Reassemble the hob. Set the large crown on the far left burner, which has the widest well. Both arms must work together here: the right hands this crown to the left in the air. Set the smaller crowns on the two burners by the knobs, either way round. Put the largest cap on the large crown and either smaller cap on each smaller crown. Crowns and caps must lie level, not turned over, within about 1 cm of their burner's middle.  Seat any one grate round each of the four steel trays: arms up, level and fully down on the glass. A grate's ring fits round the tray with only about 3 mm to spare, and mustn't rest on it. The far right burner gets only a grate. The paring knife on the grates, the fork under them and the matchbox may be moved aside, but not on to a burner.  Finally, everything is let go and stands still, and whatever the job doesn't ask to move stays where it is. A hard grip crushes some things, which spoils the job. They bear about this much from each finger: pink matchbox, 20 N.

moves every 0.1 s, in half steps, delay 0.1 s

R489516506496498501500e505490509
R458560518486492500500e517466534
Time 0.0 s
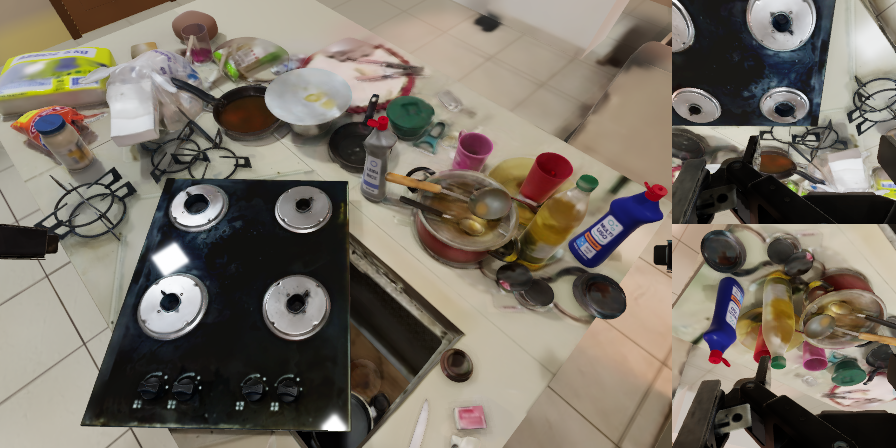C557 R603592295501587549400499504088e585551147 L411595301504588547400503503088e419552151

R413624527470482500500e531432571
R365690530456474500500e541400618
R330738514443468499500e543378660
R368682509456478500500e528402636
R373686482455478496500e516408653
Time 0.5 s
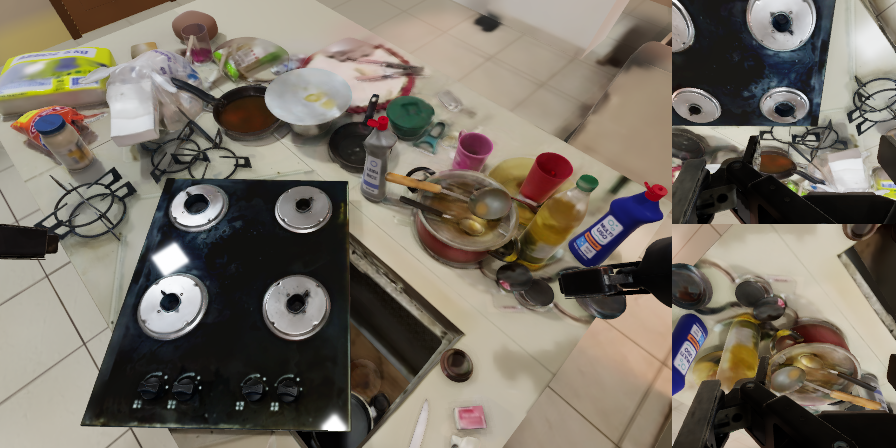C557 R582623296497597525401500487088e590540160 L411595301504588547400503503088e419552151

R383678457455480496500e502424653
R389674436457480493500e494440644
R412638441467486494500e489456616
R445582463482494498500e489474574
R470534486492500501500
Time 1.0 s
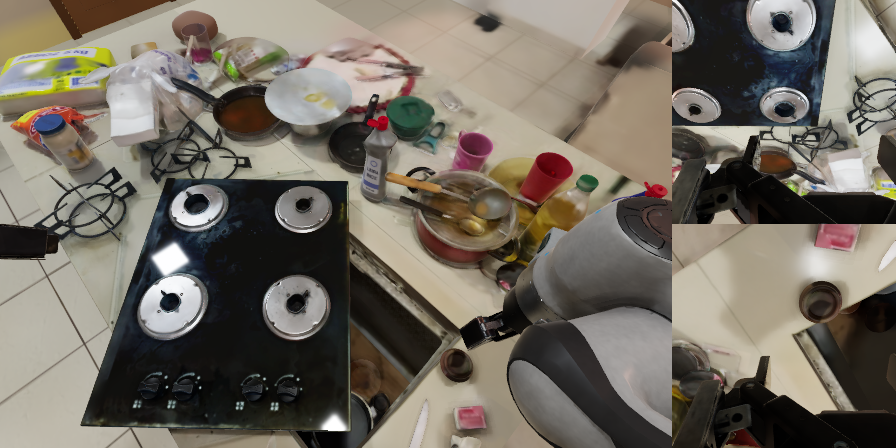C557 R566652287501600500404501474088e591529182 L411595301504588547400503503088e419552151

R483506496
R486494500
R486492502
R486492502
R488492502
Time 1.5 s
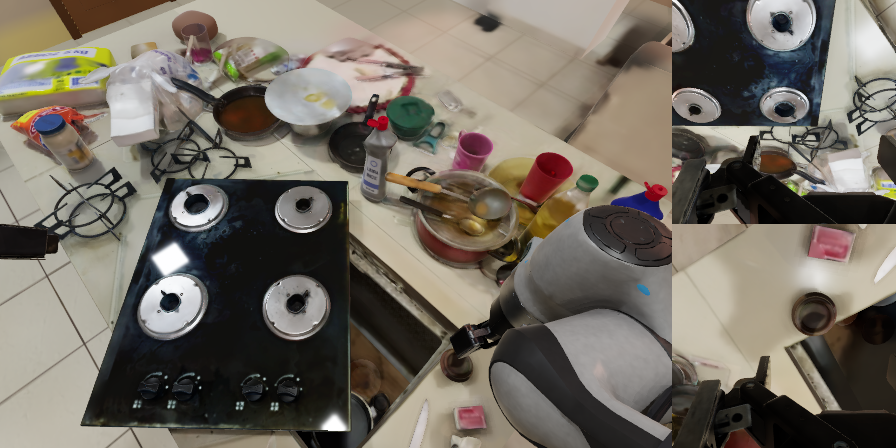C557 R565653286500600499403500474088e590527187 L411595301504588547400503503088e419552151

R492492501
R494494501
R498494498
R500496498
hold
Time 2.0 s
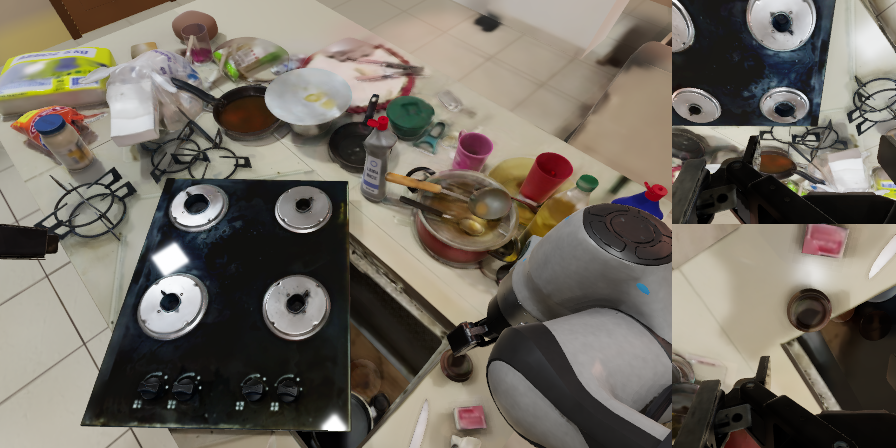C557 R564652287500600500403500475088e590527186 L411595301504588547400503503088e419552151

hold
R501502496
R501502496
R501502494
R501502494
R501502494
R501502496
R501502496
hold
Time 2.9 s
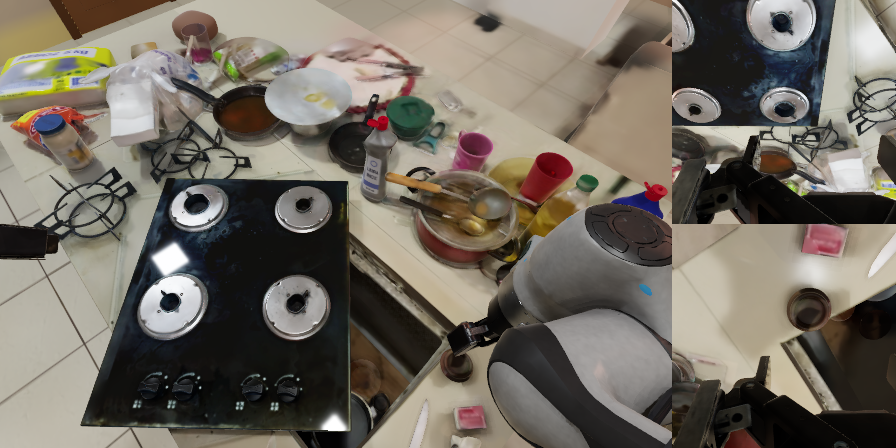C557 R564652286500600500403500475088e590527186 L411595301504588547400503503088e419552151

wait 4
R500526500
R500554500
R498582502
R497604506
R497598510
R496602513
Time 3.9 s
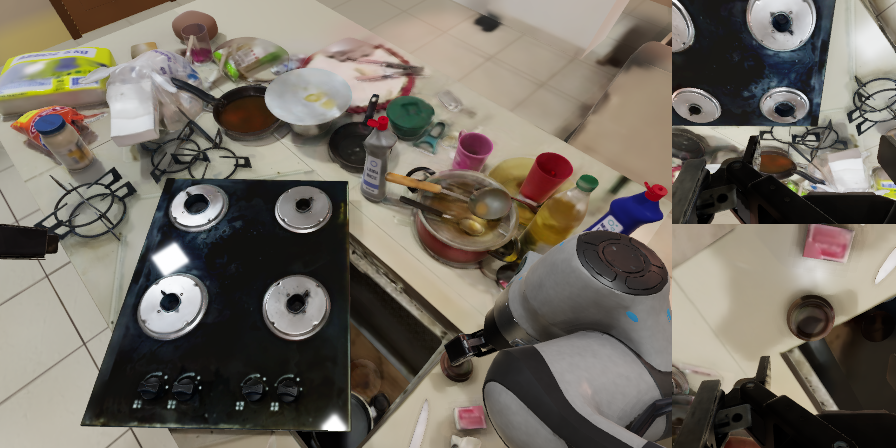C557 R564662284499600502403500475088e588527192 L411595301504588547400503503088e419552151

R496606515
R496594515
R498600512
R497606510
R497594510
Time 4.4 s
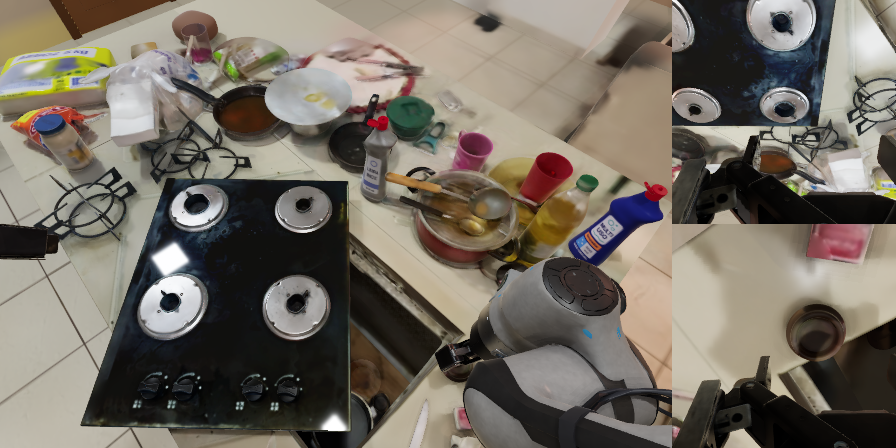C557 R564677285499600501403499476088e584525210 L411595301504588547400503503088e419552151

R497590510
R497586510
R496572515
R496564517
R496548515
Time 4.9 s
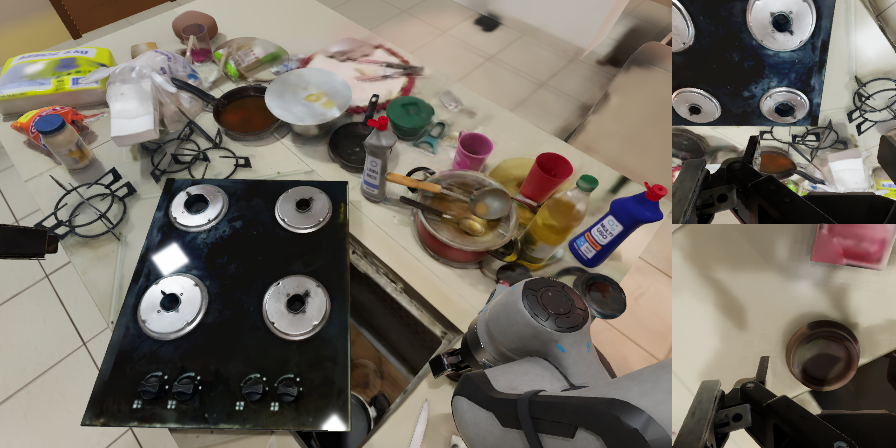C557 R564687284499600501403499476088e580527224 L411595301504588547400503503088e419552151

R498536512
R497526510
R497520510
R498518512
R498518512
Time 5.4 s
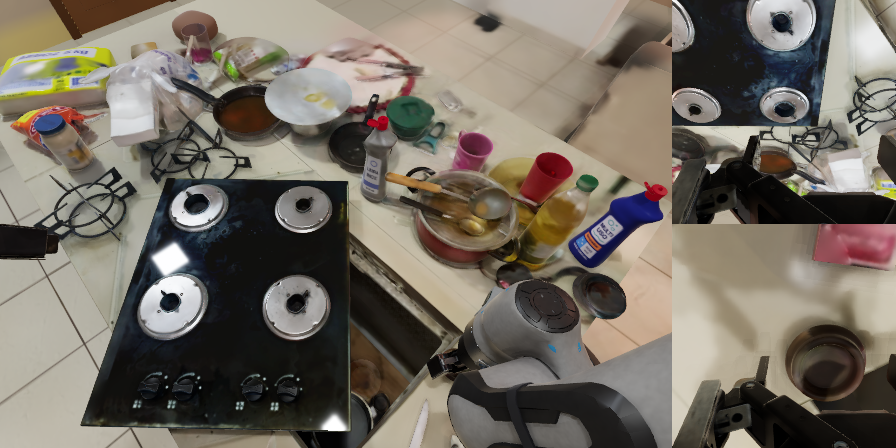C557 R564690284499600500403499476088e579528230 L411595301504588547400503503088e419552151

R498518512
R499518508
R499518506498498498466
R501514504498498498466
R502506502500498500466
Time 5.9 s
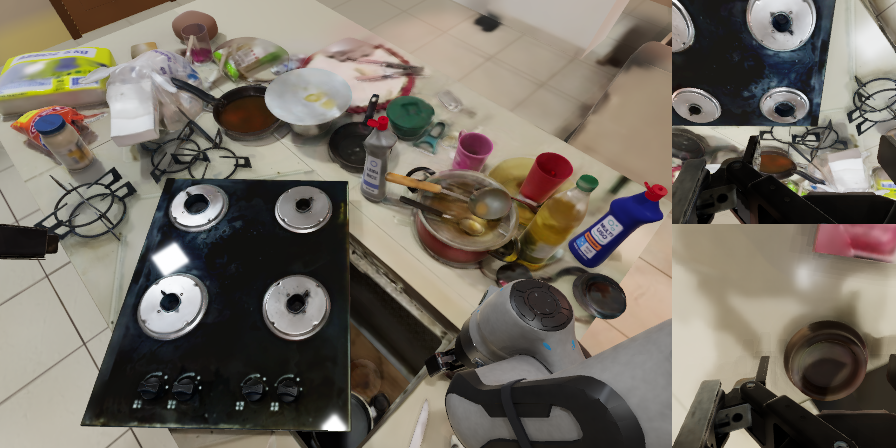C557 R563692286500600500403500475072e578529232 L411595301504588547400503503088e419552151

R504500501500500500482
R500500500500500500490
R500500500500500500490
R500500500500500500490
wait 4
R501480496
R501462496
R501442496
R501420496
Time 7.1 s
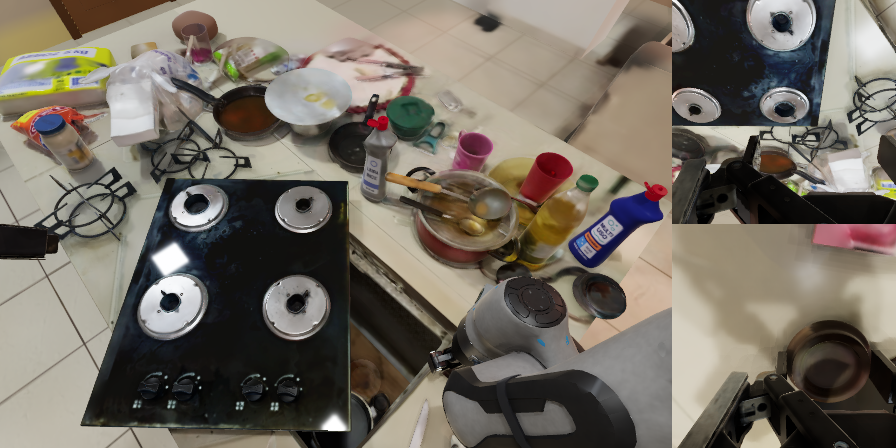C557 R563692286500600499403500475064e578529232 L411595301504588547400503503088e419552151

R501424496
R501436494
R501454490
R502470484
R500478486
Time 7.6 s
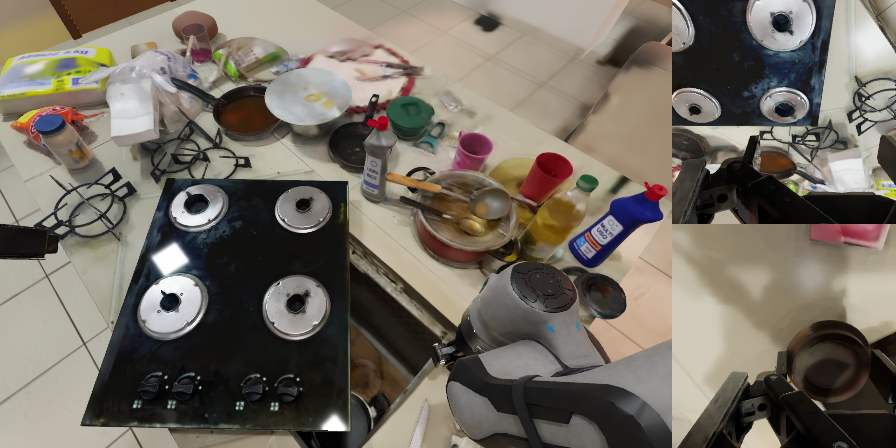C557 R563685287501600498403500475064e580527223 L411595301504588547400503503088e419552151

R499482494
R498484500
R497488504
R499494504
R499500504
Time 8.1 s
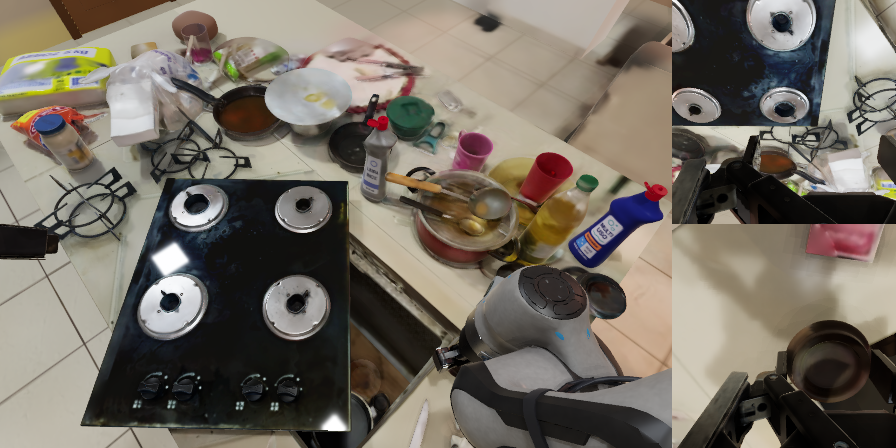C557 R563682286500600500403500475064e581526219 L411595301504588547400503503088e419552151

R501502504
R500504502
R500504502
R500504502
R500504502
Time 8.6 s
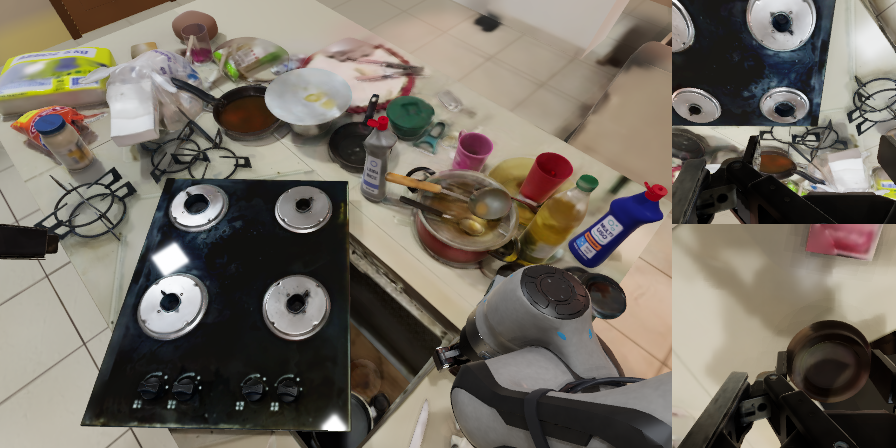C557 R563682286500600500403500475064e581526219 L411595301504588547400503503088e419552151

R500504502
R500504502
R500504502
R500504502
R491502511e496502513
R470496532500492500490e491504523
R433488561500484500490e479508541
R385480592498476500490e466514561
R339474612498468500490e450522579
R298472619496462501490e433530593
R269472613496458499490e418538597
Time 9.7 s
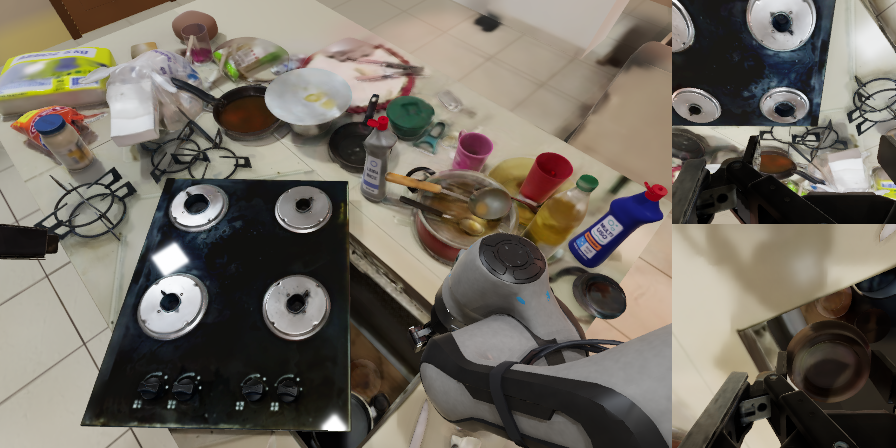C557 R544676299499600501408500460064e576528224 L411595301504588547400503503088e419552151

R252474597496458499490e403546595
R252476578498458496490e396552584
R266480559498462496490e394554570
R294484541498468496490e402554557
R334490529499474496490e417548543
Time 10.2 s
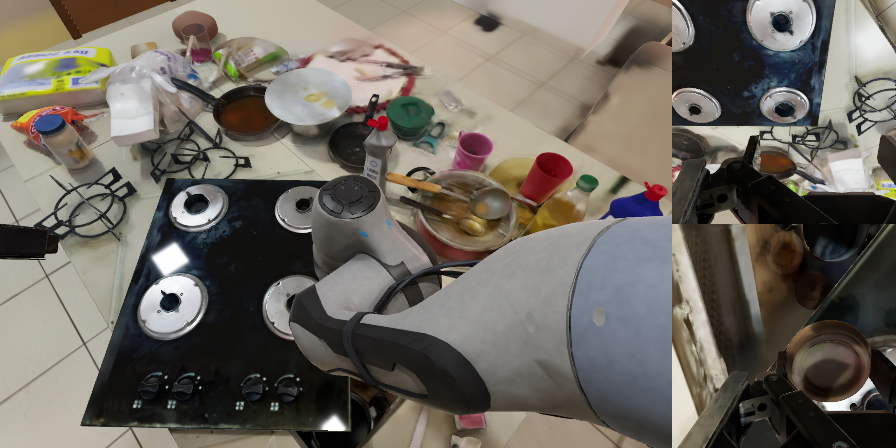C557 R497668308498600500423498436064e562533235 L411595301504588547400503503088e419552151

R390496524499484496490e439538530
R445502525499492496490e462526521
R483504526
R503504524
R507504521
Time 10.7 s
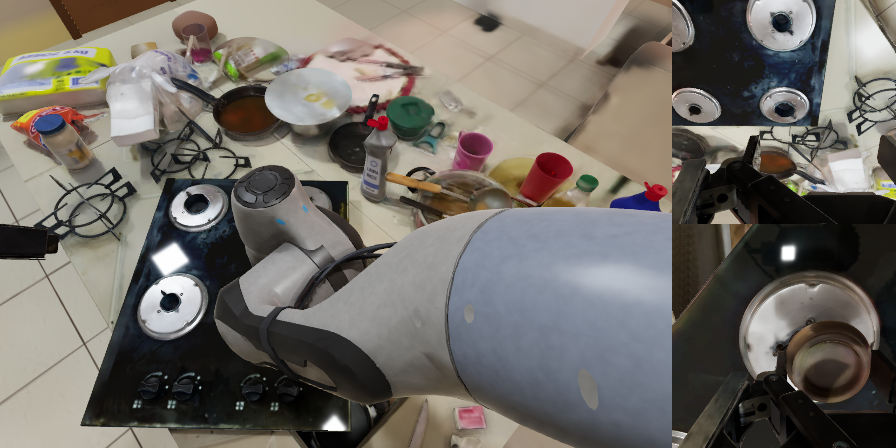C557 R483667309499600499429498430064e554538238 L411595301504588547400503503088e419552151

R504502518
R500504514
R497504508
R497504504
hold
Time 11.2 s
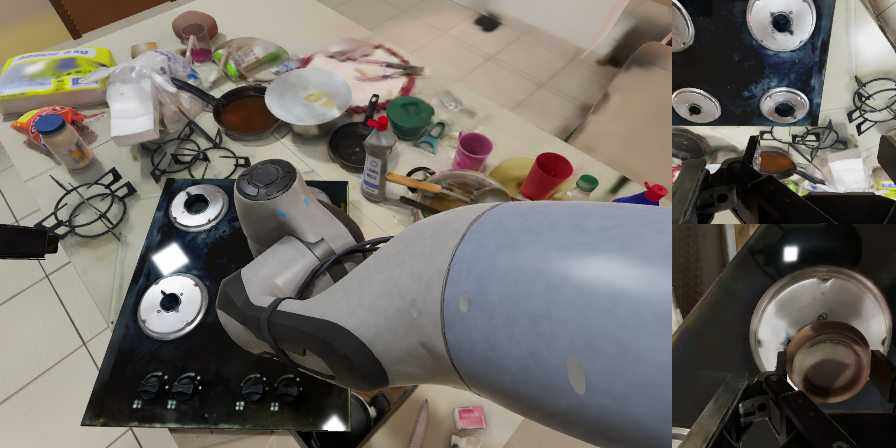C557 R483667311500600499428499430064e554538239 L411595301504588547400503503088e419552151

hold
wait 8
R502522498
R502546498
R502554498
R500558500
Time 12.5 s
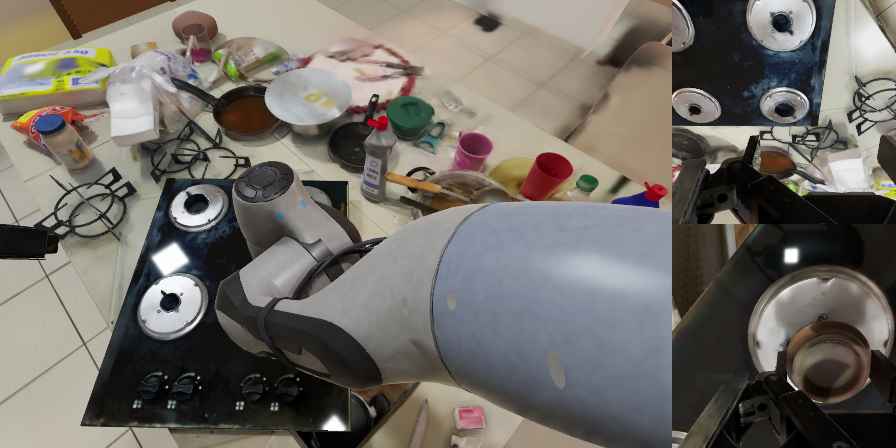C557 R484670311501600498428499430064e552540240 L411595301504588547400503503088e419552151

R498544502
R498528502
R496514502
R496506502
R497504504
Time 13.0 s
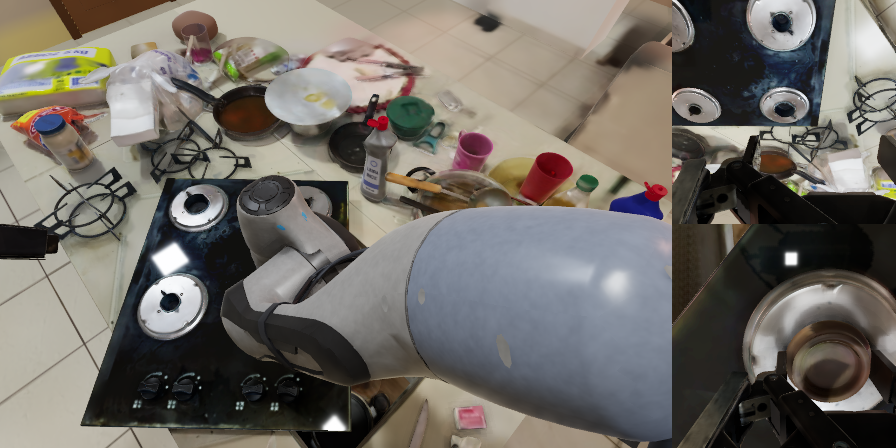C557 R484675311501600498428499430064e550542242 L411595301504588547400503503088e419552151

R496504502
R498506502504500501524
R500506500502500502524
R502506498502500500524
R503506496500500500514
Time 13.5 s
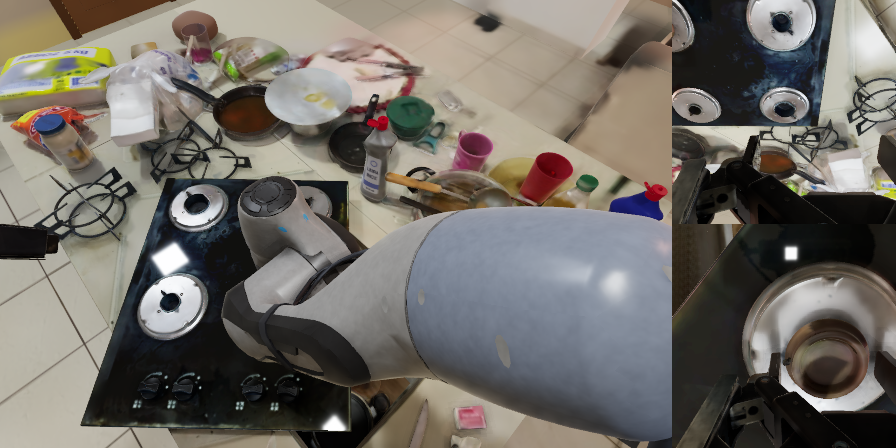C557 R483675312500600499428499430086e550542242 L411595301504588547400503503088e419552151

R504504498
hold
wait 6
R500480500
R500462500
R509432491
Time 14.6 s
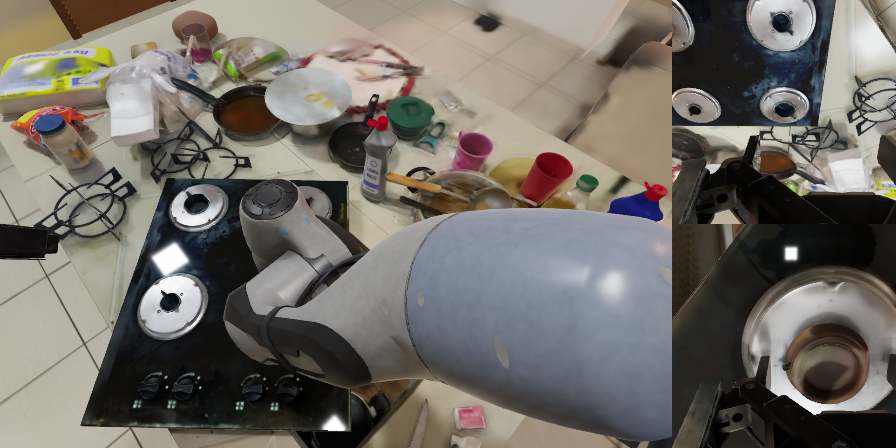C557 R483676312500600499428499430088e551541241 L411595301504588547400503503088e419552151

R518406482
R534404465
R546416452
R543444456
R534468463
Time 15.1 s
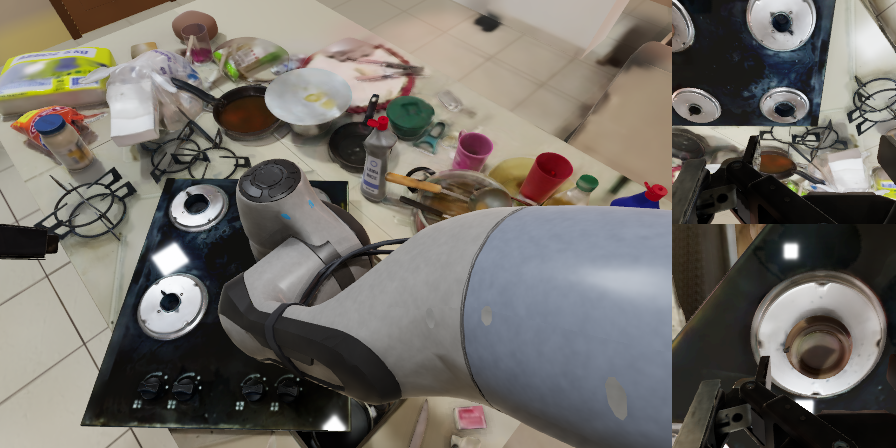C557 R486663309499600500428499430088e556536236 L411595301504588547400503503088e419552151

R523484475
R516490484
R511492489
R509490491
R509488491
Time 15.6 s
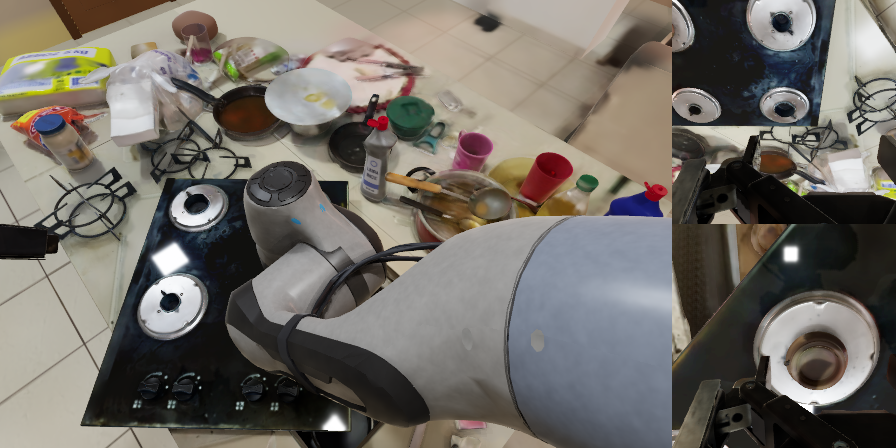C557 R488662307499600500428499430088e559534234 L411595301504588547400503503088e419552151

R507488493
R505492495
R504496498
hold
hold
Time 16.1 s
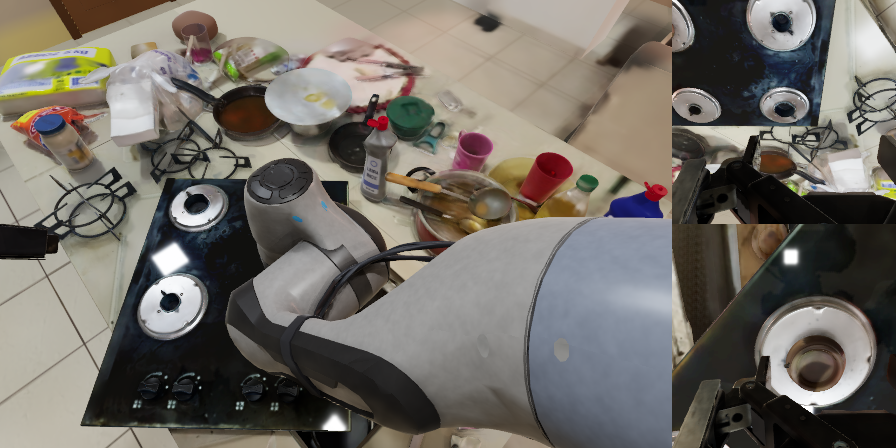C557 R489660306500600499428499430088e560533233 L411595301504588547400503503088e419552151

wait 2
R498502502
R498502502
R498502502
R498502502
R499502504
R521502520502506500500e505500505
R585504564502522500500e520498512
R685508617502544498500e543494519
R801510659504570498500e570490523
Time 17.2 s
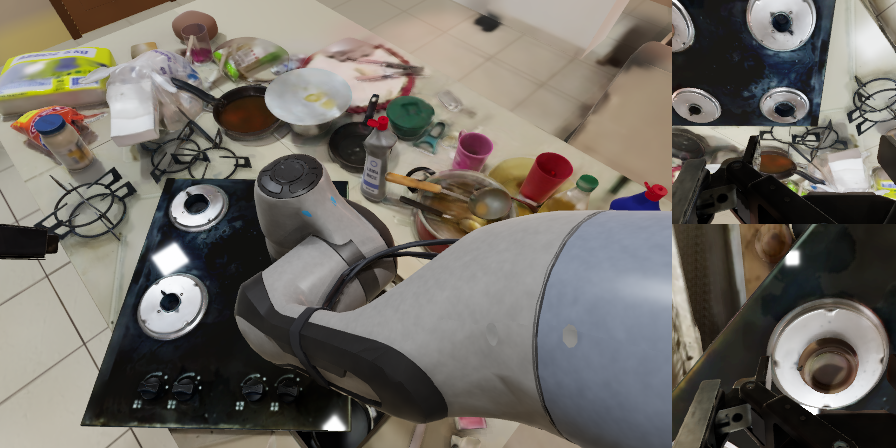C557 R498661312501600499423500437088e563533234 L411595301504588547400503503088e419552151

R752506621504556499500e560490514
R813504601504568499500e577486504
R702498547504544501500e552488493
R780500532504564501500e569484487
R859502498504582503500e586482477
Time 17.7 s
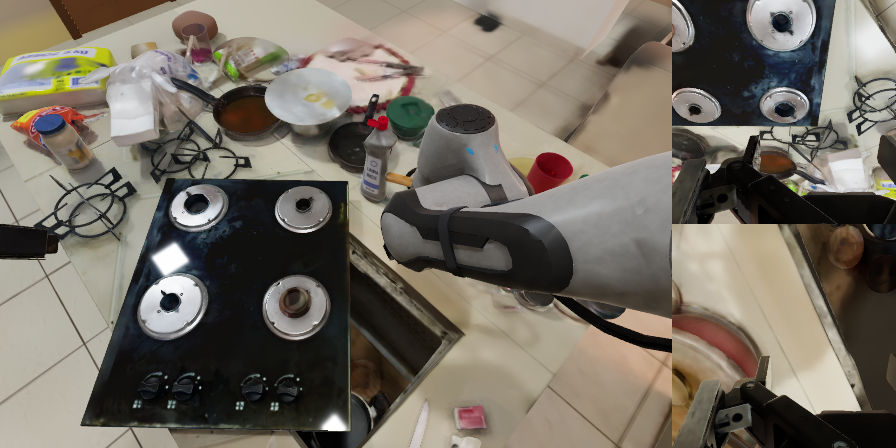C557 R553664333503600499404503474088e575532238 L411595301504588547400503503088e419552151

R791500489504568503500e570486479
R826502446505578505500e578484466
R812502401505580507500e577484454
R717500418505560507500e555488461
R706500395507562507500e551488455
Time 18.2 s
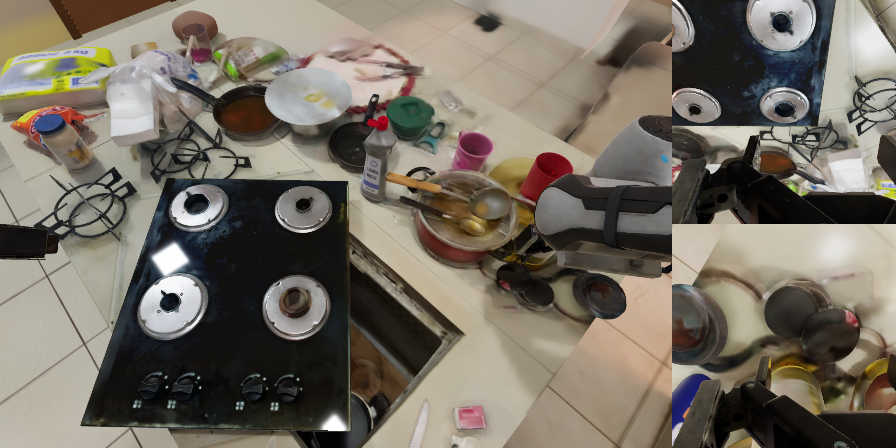C557 R620666323503600497403504525088e588530235 L411595301504588547400503503088e419552151

R662500396509554507500e540488454
R620500414509544505500e529490460
R568498447509530505500e516492470
R518494482509516505500
R491492505509506505500
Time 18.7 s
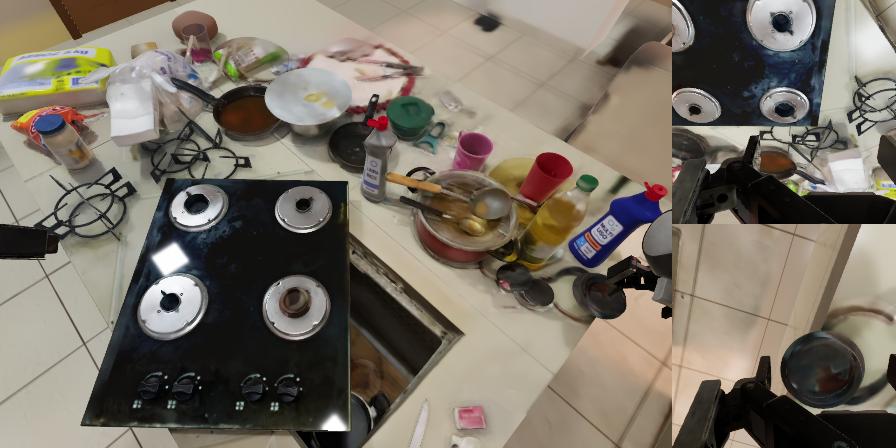C557 R645667307501600497412503548088e595529230 L411595301504588547400503503088e419552151

R484492514508504503500
R484492514506504503500
R484492514506504503500
R487494510506504503500
R495494505
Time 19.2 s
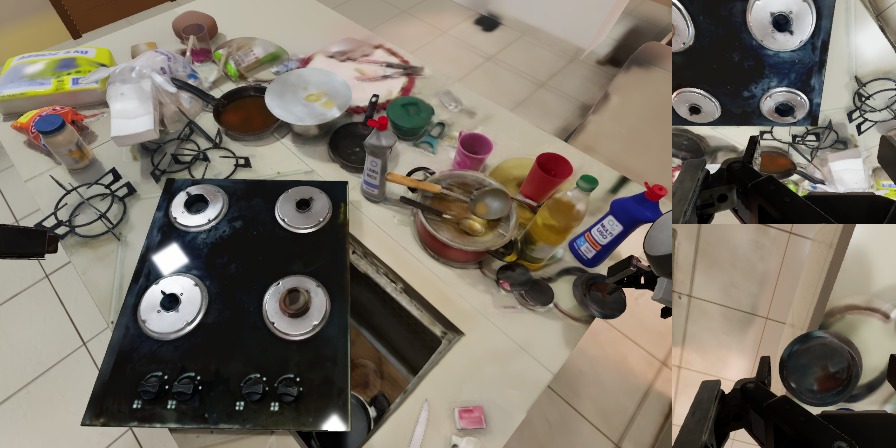C557 R643666309500600499413501549088e595529229 L411595301504588547400503503088e419552151

hold
hold
hold
hold
hold
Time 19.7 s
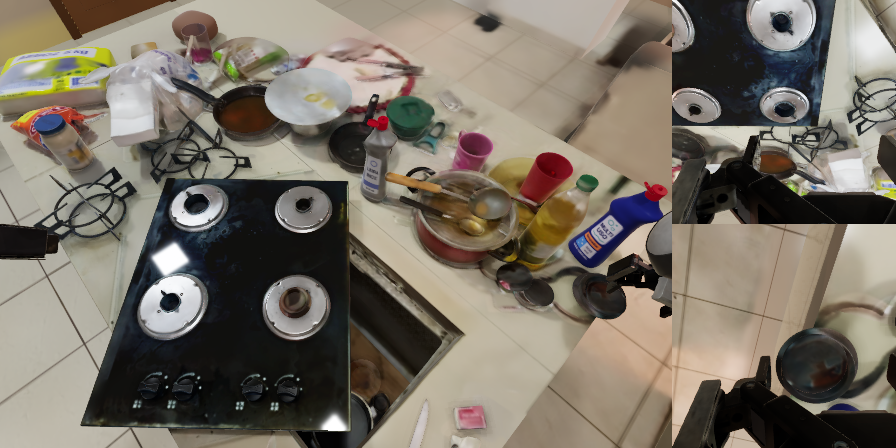C557 R643666309500600500413500550088e595529228 L411595301504588547400503503088e419552151

hold
R510524519
R521546538
R525550537
R536570546496496497500
R541582555494496497500
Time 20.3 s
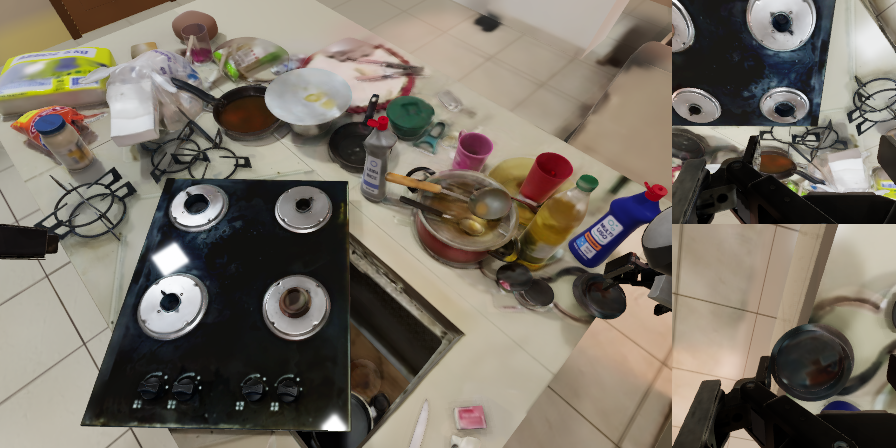C557 R643669312498600503414497551088e595531234 L411595301504588547400503503088e419552151

R546592563494494497500
R543600551494494497500
R537606536494496497500
R527592521494496497500
R520576514494496499500
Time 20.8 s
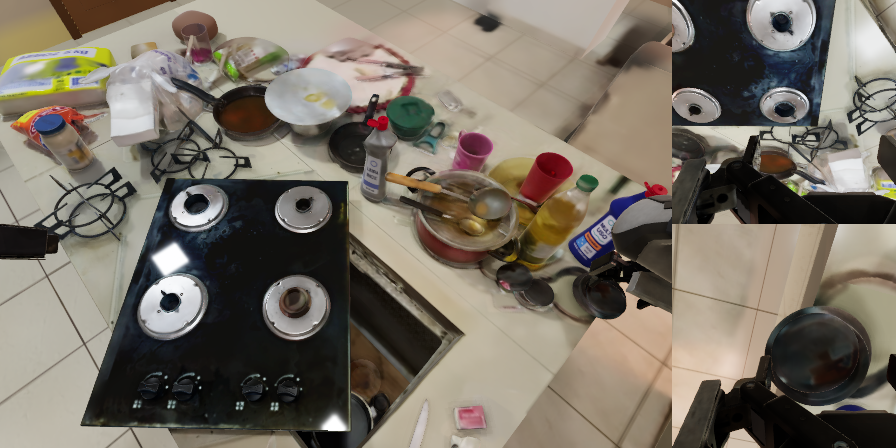C557 R647683318499600502414499551088e595537248 L411595301504588547400503503088e419552151

R515550510
R511530511
R511520511
R511516509
R509516509
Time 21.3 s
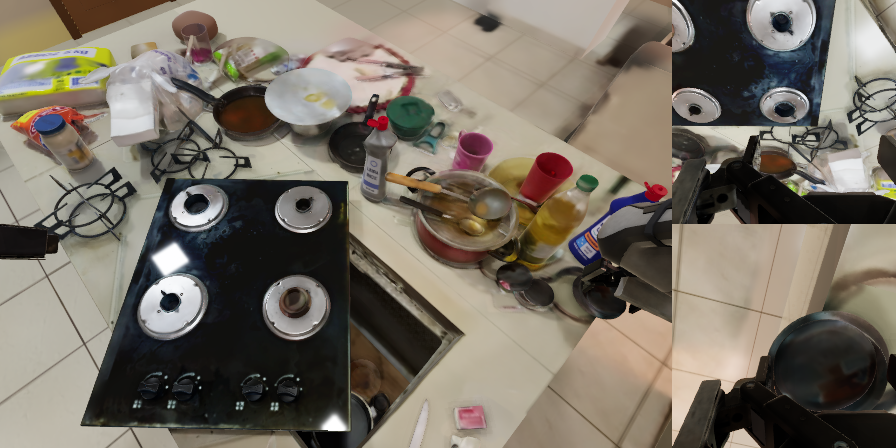C557 R647687318500600500414500551088e595540253 L411595301504588547400503503088e419552151

R509516509
R509516507498496500495
R507516505
R504512503
R500506502
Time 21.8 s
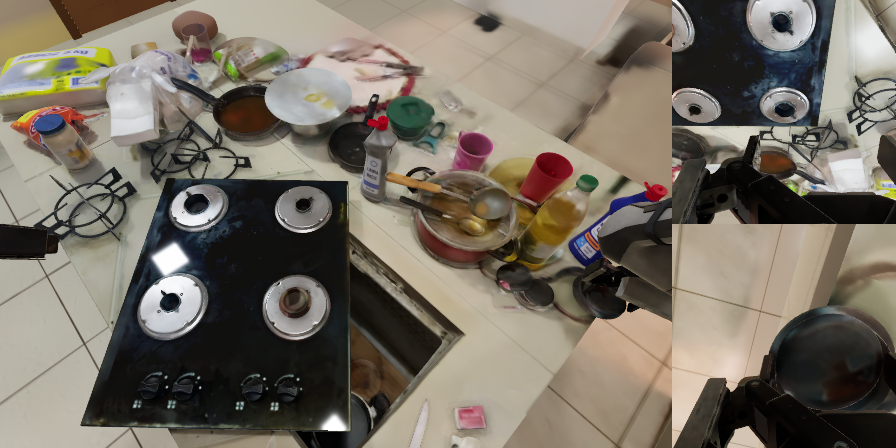C557 R649689319500600500413500549083e596541254 L411595301504588547400503503088e419552151

hold
R498500496
R498500496
R498500496
R498500496
R498500496
R498500496500500502485
R498500496500500502485
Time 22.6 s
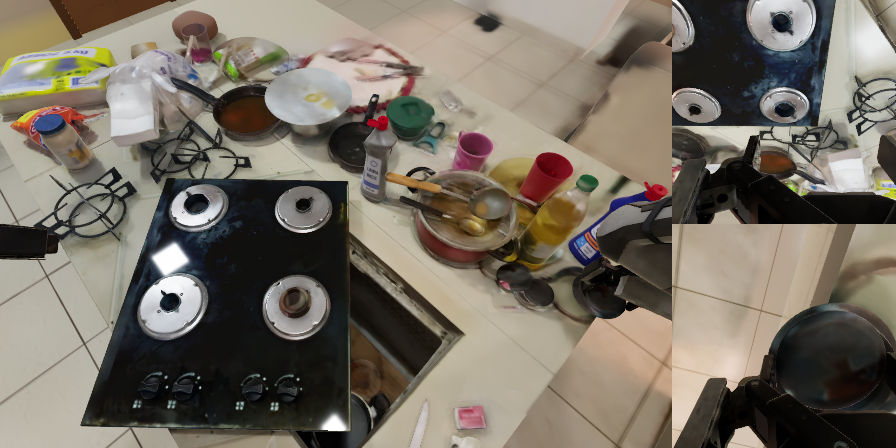C557 R649689320500600500413500549083e596542255 L411595301504588547400503503088e419552151

R498500496500500500486
R501504494500500500490
R501502494500500500490
R501502494500500500490
R501502494
R501502494
R501502494
R499502494
R499476494
R499450494
R491410479
R482372466
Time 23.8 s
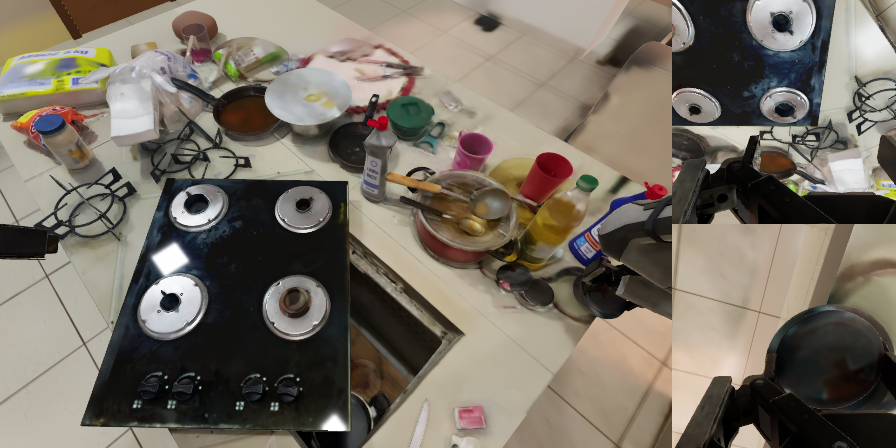C557 R649688319499600499413499549079e596540252 L411595301504588547400503503088e419552151

R465344448
R458370455
R446372442
R448388440
R452392438
